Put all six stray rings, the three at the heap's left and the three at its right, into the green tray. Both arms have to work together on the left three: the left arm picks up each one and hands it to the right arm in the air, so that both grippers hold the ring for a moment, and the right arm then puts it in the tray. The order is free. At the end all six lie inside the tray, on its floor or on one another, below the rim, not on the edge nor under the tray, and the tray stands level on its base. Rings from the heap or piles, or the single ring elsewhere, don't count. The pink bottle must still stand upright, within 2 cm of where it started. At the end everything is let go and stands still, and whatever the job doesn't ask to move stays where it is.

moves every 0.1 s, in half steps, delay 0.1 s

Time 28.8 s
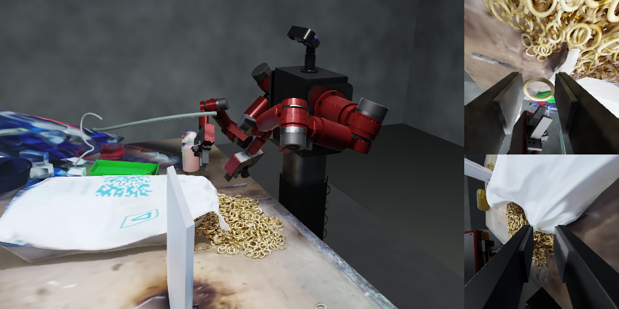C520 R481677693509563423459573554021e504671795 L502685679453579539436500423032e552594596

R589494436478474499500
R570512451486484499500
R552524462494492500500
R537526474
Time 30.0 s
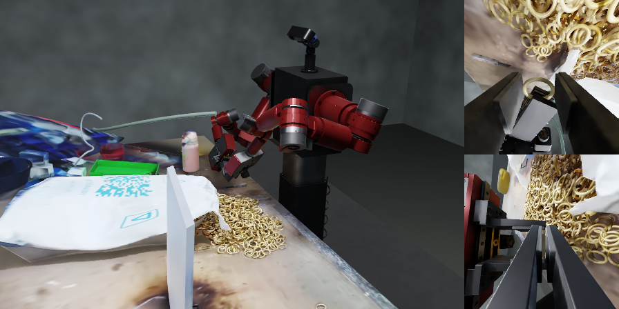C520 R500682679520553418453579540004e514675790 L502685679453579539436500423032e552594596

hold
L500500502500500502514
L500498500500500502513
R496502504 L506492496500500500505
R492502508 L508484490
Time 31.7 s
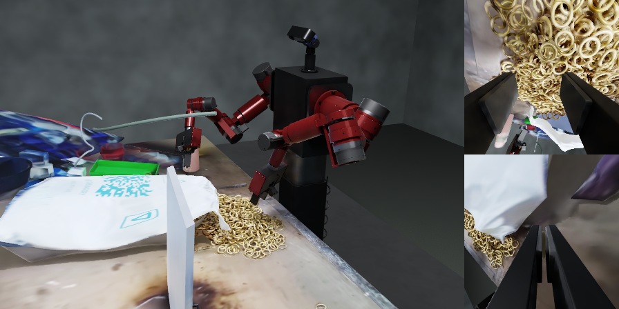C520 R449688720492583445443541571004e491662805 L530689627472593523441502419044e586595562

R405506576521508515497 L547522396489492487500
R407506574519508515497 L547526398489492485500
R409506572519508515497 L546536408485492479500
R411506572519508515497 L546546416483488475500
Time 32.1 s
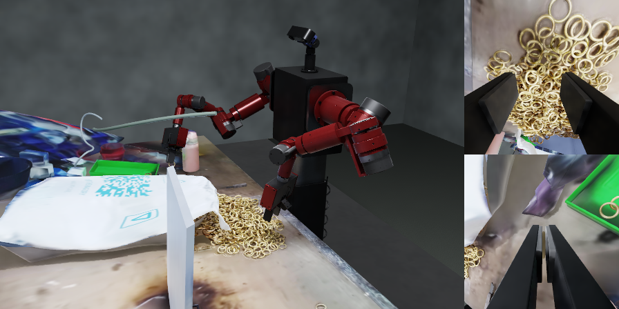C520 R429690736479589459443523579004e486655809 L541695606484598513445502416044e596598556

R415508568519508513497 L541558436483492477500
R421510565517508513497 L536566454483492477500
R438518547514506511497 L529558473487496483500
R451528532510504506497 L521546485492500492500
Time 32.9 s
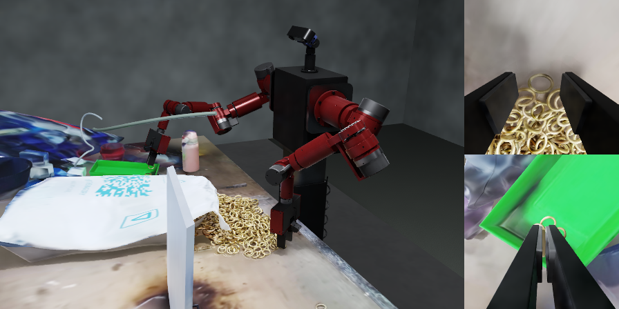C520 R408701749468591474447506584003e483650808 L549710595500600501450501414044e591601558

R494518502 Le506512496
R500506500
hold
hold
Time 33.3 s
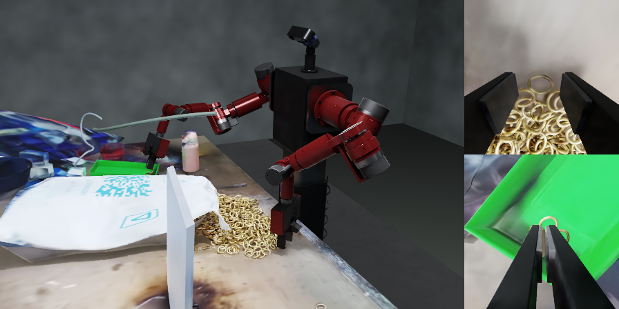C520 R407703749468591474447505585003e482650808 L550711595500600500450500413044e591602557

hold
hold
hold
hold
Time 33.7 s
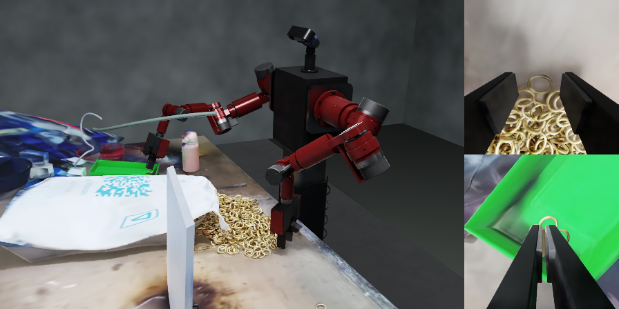C520 R407703749468591474447505585003e482650808 L550710595500600500450500414044e591602557

R500498500500500500522
R500496500500500500522
R504486500500500500511
R508476502
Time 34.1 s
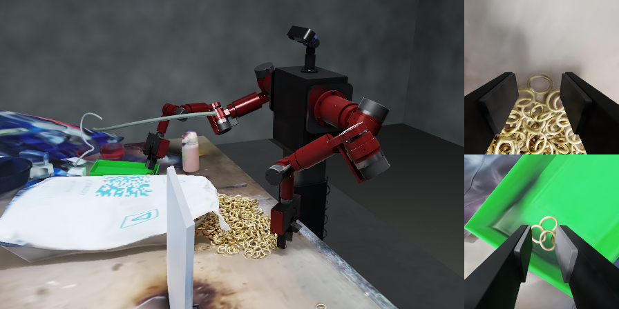C520 R408702749468591474447505584025e482650809 L550710595500600500450500414044e591603557

R528466491496500500516
R547460478492500500516
R572466457490498502500
R591472440486496501500e517530515
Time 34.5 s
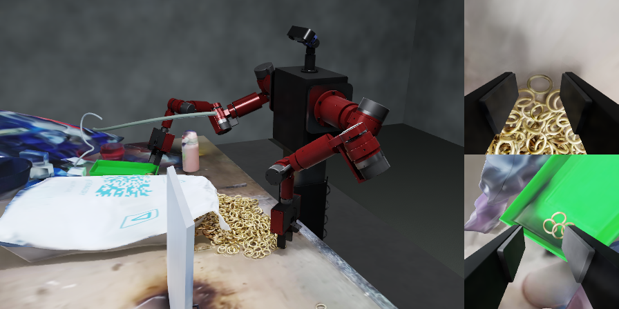C520 R418694744468590470447509584041e484652811 L550710595500600500450500414044e591603557

R601480432488496497500e518530499
R603486435492496496500
R605490427496494494500
R605496427500496492500
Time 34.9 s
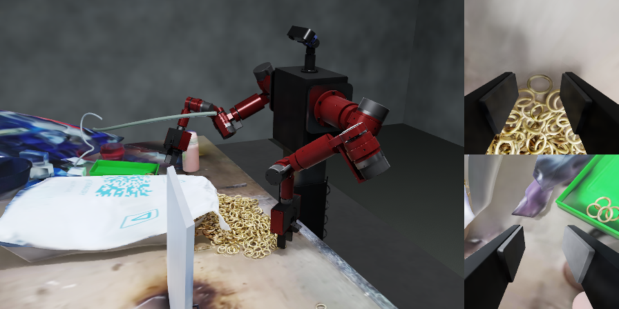C520 R439691730472589464445516582041e488658808 L550710595500600500450500414044e591603557

R607500427502496492500
R609506429504494492500e533518429
R611516433508492490500e539516426
R615524433509494488500
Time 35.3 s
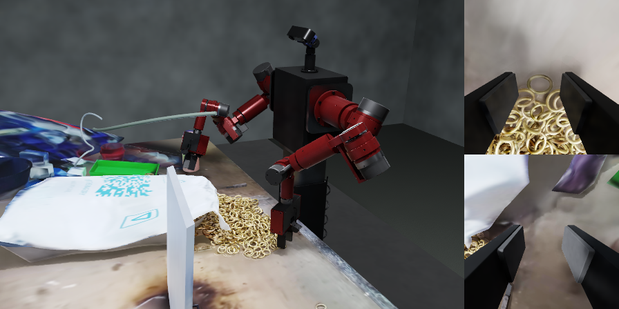C520 R462693715478592467443516581041e494660795 L550710595500600500450500414044e591603557

R613530437511494488500
R613538441511494488500
R609544445510494490500
R606548447512494491500
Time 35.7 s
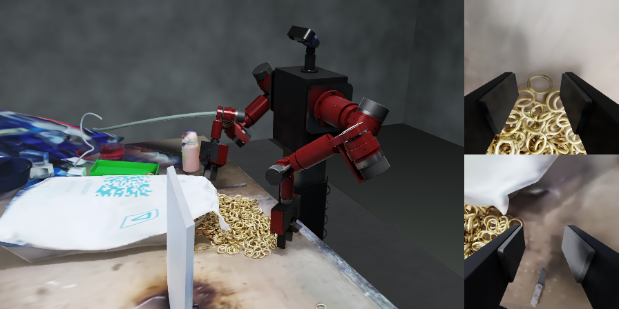C520 R485701703487596474442514580041e503660781 L550710595500600500450500414044e591603557

R588544446519498487500
R570538447527498485500
R544526452531500487500
R526516455533502489500
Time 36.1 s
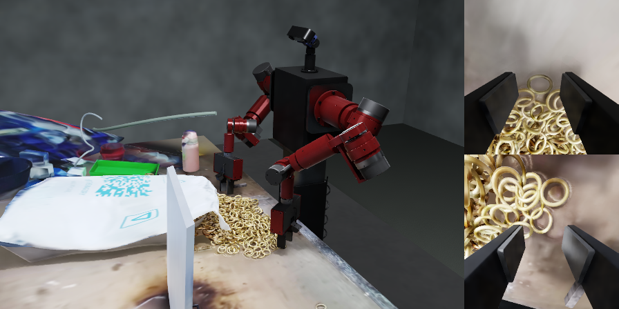C520 R500710693498600492442505581041e512653765 L550710595500600500450500414044e591603557

R513502473518500495500
R501490488e523466473
R498496498
R500500500
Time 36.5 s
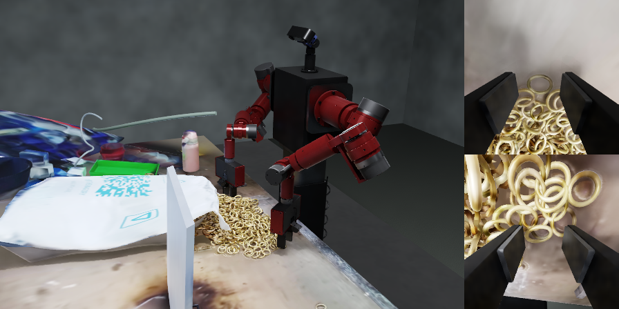C520 R502711690500600500442500582041e519641754 L550710595500600500450500414044e591603557

R500500500
hold
R498506498 L500506500
R498514494 L500510500
R496514498 L500512500
R494510502 L502514498
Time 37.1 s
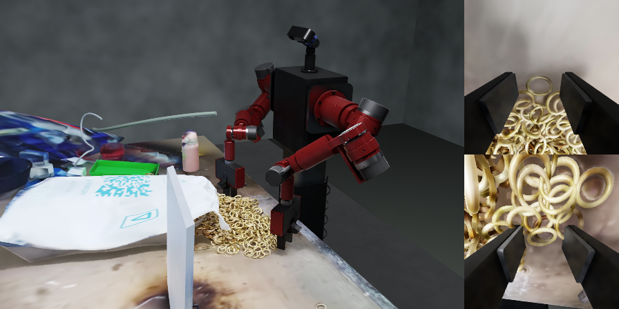C520 R501713689500600500442500582041e520640754 L549712595500600500450500413044e591603557

R500510500 L502512500
R500508500 L500510500
R500504502 L500506500e504514498
R500502502 L502504500e506514496
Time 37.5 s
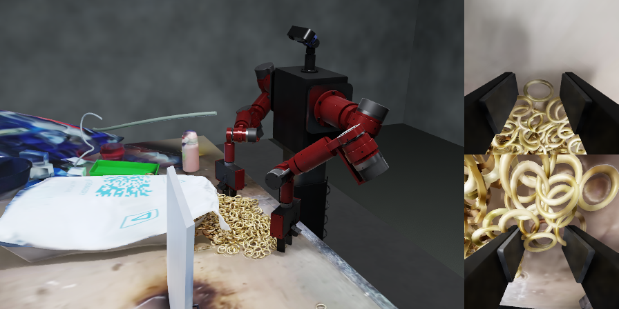C520 R502714689500600500442500582041e520639753 L549714594500600500450500414044e590605557

R498502500500500500482 L500504502500498500478
R498500498500500500482 L498500502500498500478
R500500500500500500493 L500500500500500500491
R500500500500500500495 L500500500500500500491
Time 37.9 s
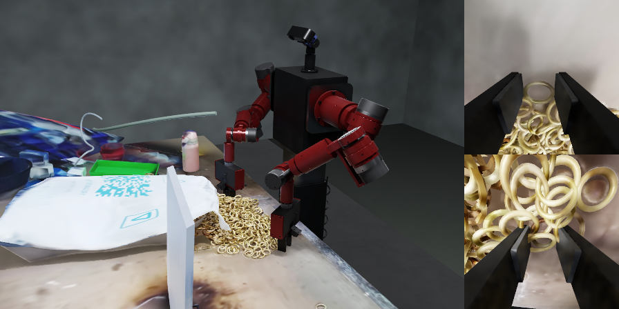C520 R502714689500600500442500582028e519639753 L549714595500600500451500413032e591606557

R506500504500500500495 L500500500500500500491
R508500504500500500495
R502502502500500500505e492506508
hold
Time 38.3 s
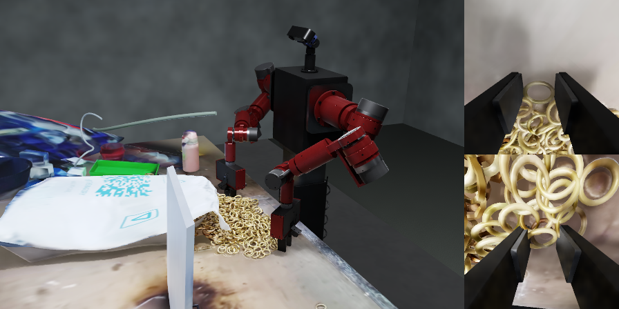C520 R503714689500600500442500582028e518640754 L549714595500600500451500413032e591606557

hold
hold
R502500508 L498488500
R503500516 L498478500
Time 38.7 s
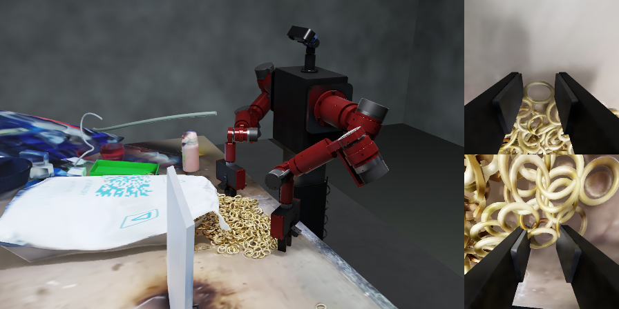C520 R503714690500600500442500582028e516641756 L549714594500600500451500413032e591605557

R503498526 L492464504
R504494534 L488452505
R496482542 L479442517498504500490
R490470546 L473438531498508498490
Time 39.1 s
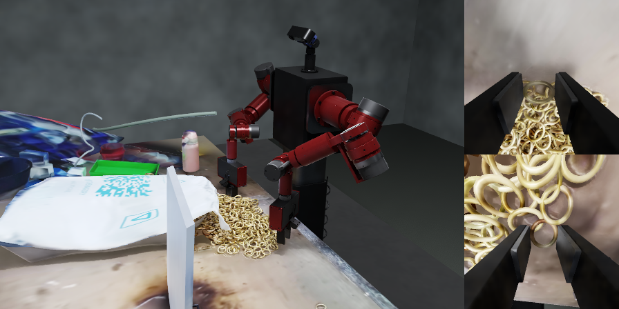C520 R503712697500600500442499582028e508646763 L547704596501600499450500413032e589600559

R472460545498500500500e466524543 L466440547496510496490
R456454542496500500500e470520539 L463442556496512496490
R442458535492502498500 L459454568496512496490
R422462533490502498500 L454464578496510496490
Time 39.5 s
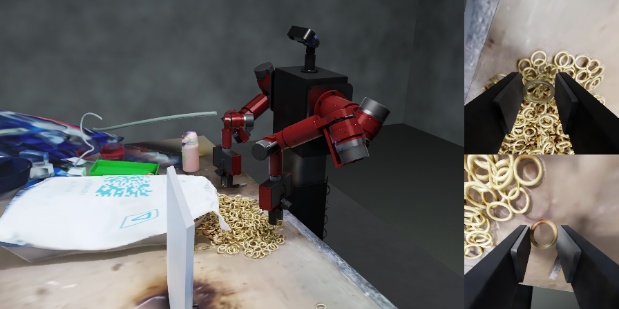C520 R495703706500600497442502582028e500649772 L540692608504600498444500417032e578592568

R408466534490502500500 L454478586496508498490
R400470534490504502500e472504537 L454486592498506498490
R398474534488504503500e478508535 L454492594498506498490
R406480534488504501500 L452494596498506498490e434478599
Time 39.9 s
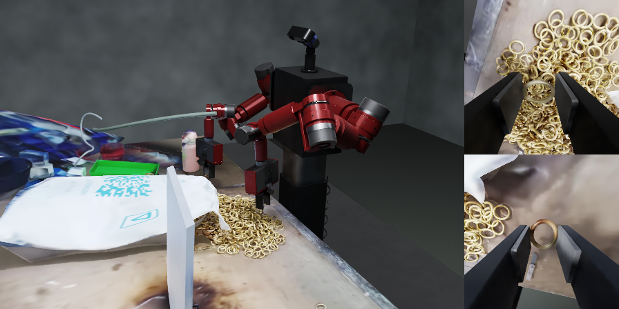C520 R475696712499599489443509582028e492648781 L530688627506600496441500419032e563586584

R402482540490506506500 L452494596498506498490e441482605
R400482542488506507500 L452492594496506500490
R402488544490504510500e484506537 L454494596
R402492548492506510500e489508532 L454496598498504498490
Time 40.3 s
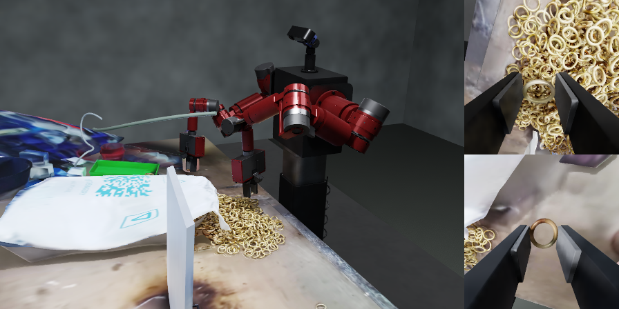C520 R453692721493598481445512583028e487648790 L519686647506600495439500421032e552585604

R410498544492506510500 L454496594500506500490
R408500548493506512500 L456496592502506504490e480508589
R406504550495506514500 L462496578511504513490e494494548
R406508550495508514500 L467496563517502523490
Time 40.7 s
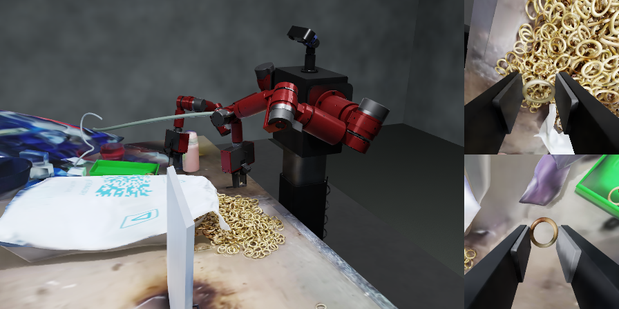C520 R434692730484596476447512584028e484648797 L509686666502600499436500423032e548586617

R408512550497508516500 L476496545527500533490
R406514552499508518500 L480498535534500542490
R414520544499508516500 L485496527538500542490
R422524539499508514500 L489496524538502542490
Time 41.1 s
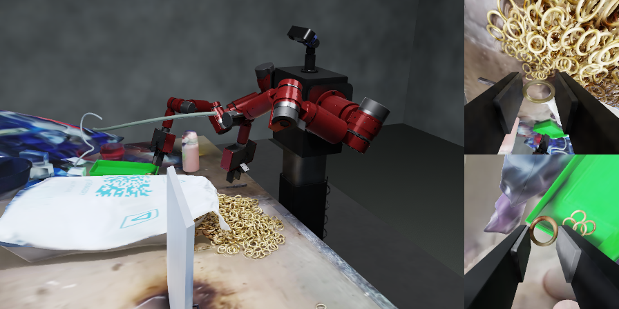C520 R416695739472593475450508586028e483647801 L504685675476595519436500423032e551582614

R443532525502506510500 L491496518532500537490e521446517
R461538514502504506500 L493498514527500533490e526408627
R478542501 L496500500511500519490
R486544495 L501504488498502506490e508478544
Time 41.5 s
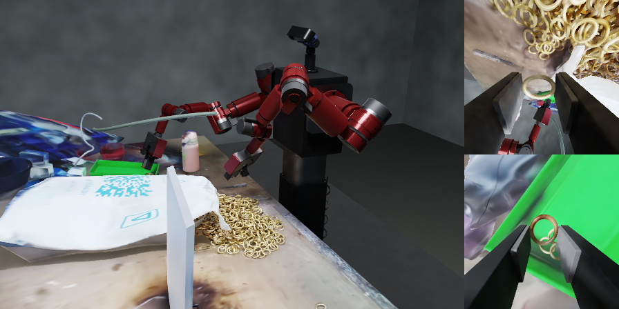C520 R404703743464590476454505588028e483647800 L502684679453579540436501423032e555572619

R490538494
R492532494
R496518496
R500504498
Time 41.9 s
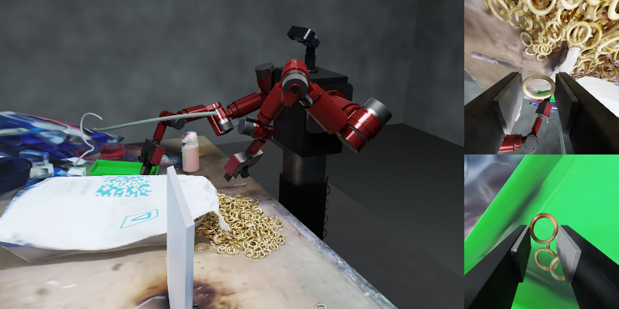C520 R402710742465591477454505588028e484647796 L502685679452578540436500423032e556570624

hold
hold
R502498500500498500514
R502498500500498500514
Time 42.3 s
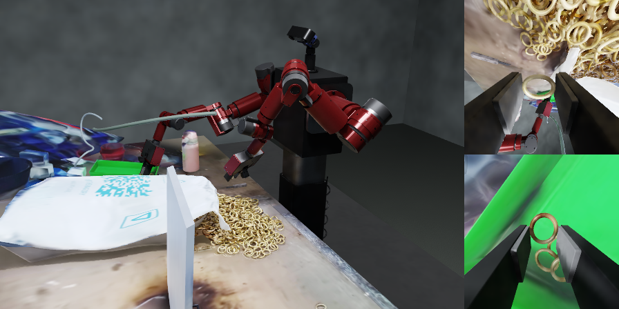C520 R402709742465591476453505588036e484647796 L502685679452578540436500423032e556570624

R502486502500500500506
R506474502
R516454501
R526440497496498498500
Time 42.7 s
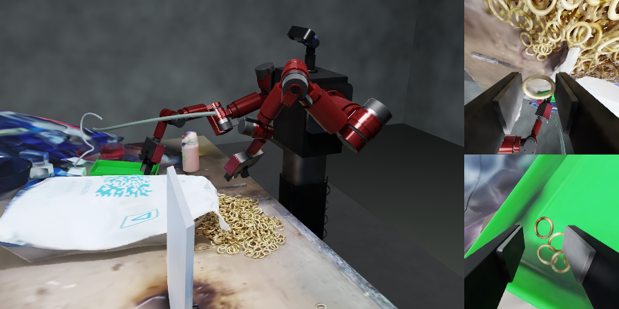C520 R405704742465591477453505588042e483647799 L502685679452578540436500423032e556570624

R551444480488496495478
R572452463482494493478
R592464450476490489492
R605472439473490487500
